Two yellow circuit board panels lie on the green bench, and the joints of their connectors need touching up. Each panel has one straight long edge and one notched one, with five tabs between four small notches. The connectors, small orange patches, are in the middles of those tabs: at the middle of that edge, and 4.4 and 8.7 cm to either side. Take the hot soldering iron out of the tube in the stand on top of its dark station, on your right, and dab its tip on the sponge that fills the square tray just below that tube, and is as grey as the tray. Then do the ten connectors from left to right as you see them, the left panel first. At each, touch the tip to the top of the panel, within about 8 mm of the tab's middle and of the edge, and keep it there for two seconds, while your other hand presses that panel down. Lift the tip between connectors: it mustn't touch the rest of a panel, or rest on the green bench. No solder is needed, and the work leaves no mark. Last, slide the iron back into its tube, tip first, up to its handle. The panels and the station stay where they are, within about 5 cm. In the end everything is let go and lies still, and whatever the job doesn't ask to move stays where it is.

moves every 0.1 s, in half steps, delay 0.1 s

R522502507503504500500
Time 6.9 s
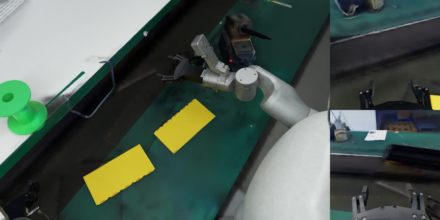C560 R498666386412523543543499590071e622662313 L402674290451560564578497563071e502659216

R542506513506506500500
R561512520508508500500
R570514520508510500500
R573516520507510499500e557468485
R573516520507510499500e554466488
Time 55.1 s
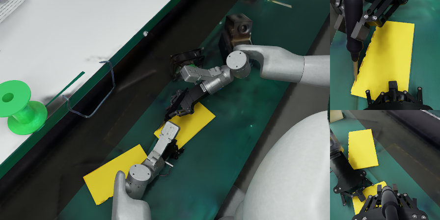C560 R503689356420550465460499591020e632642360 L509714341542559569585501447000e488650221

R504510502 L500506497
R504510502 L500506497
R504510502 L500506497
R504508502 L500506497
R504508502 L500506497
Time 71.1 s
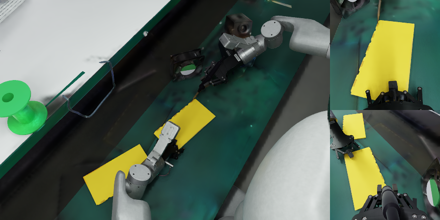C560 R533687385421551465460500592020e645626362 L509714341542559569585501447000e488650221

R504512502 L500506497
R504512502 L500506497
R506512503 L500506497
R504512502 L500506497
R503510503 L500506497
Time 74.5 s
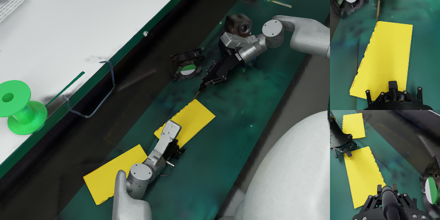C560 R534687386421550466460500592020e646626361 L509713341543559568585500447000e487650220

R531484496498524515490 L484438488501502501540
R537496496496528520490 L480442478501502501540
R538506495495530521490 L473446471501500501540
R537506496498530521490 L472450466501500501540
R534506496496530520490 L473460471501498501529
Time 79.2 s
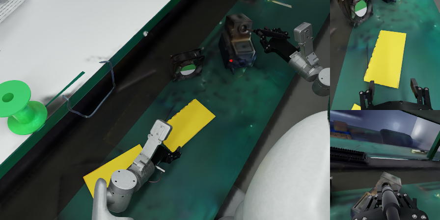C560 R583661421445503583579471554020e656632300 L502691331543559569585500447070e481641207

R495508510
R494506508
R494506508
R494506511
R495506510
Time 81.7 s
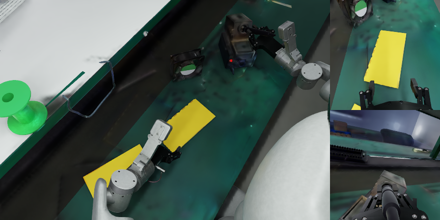C560 R578671433444502583579471554020e652641312 L502691331543559569585500447070e481641207

R494504508
R494506508
R494508511
R494506511
R494502508
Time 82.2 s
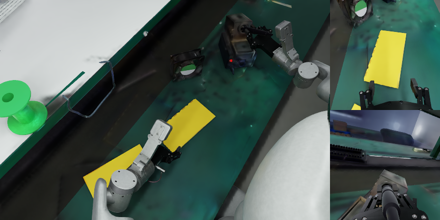C560 R577673436444502583579471554020e650643315 L502691331543559569585500447070e481641207

R495502507
R496502504
hold
hold
hold
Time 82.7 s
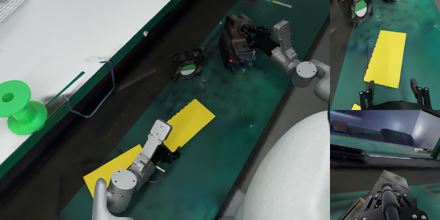C560 R576673437444502583579471554020e650644316 L502691331543559569585500447070e481641207

hold
R500498500500500500521
R500500500500500500521
R500500500500500500517
hold
hold
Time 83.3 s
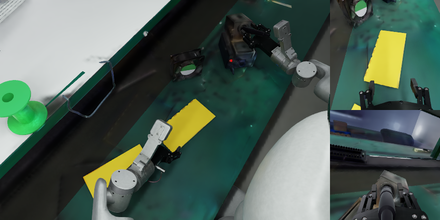C560 R576673437444502583579471554039e650644316 L502691331543559569585500447070e481641207

hold
hold
R505500493500500500531
R509500486500500500531
R524500467500500500520
R532502455500500500505
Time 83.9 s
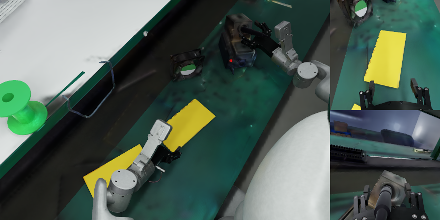C560 R576673436444502583579471554066e650643315 L502691331543559569585500447070e481641207

R528506466
R524506473
R521502473
R521504473
R519504477
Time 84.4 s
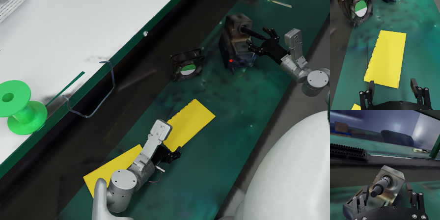C560 R582672427444501583579471554070e653639307 L502691331543559569585500447070e481641207

R515502481
R513502485
R512502486
R512504486
R512502486
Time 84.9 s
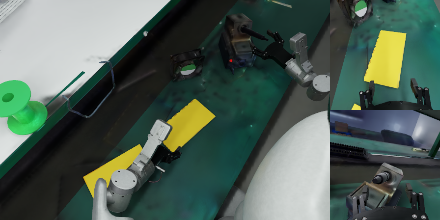C560 R585673423444501583579471554070e654636304 L502691331543559569585500447070e481641207

R509502489
R507502493
R504502496
R503502497
hold
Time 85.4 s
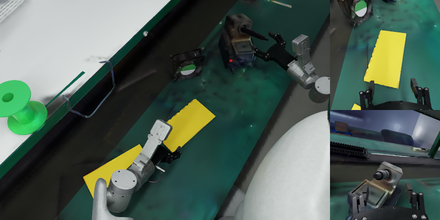C560 R586673421444502583579471554070e654635302 L502691331543559569585500447070e481641207

hold
hold
hold
hold
hold
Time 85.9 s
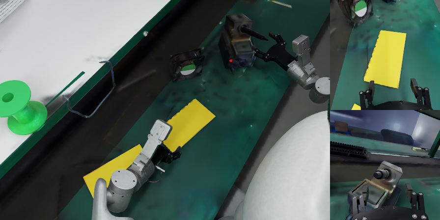C560 R586673421444502583579471554070e654635302 L502691331543559569585500447070e481641207

hold
hold
hold
hold
hold
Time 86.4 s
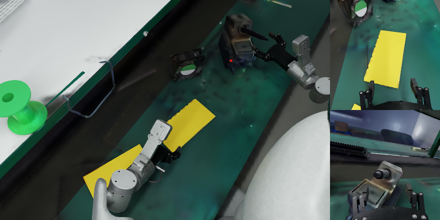C560 R586673421444502583579471554070e654635302 L502691331543559569585500447070e481641207

done
